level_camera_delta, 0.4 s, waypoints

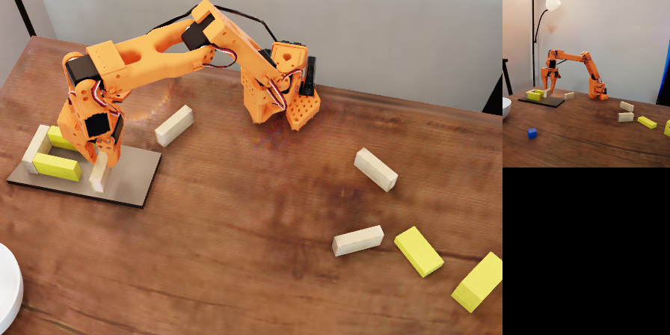R -179 629 411, -5 100 -2, -99 -5 16, 14. Camera 700, 0 84 54, 100 0 0

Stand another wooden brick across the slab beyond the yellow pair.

R476519532502509496486
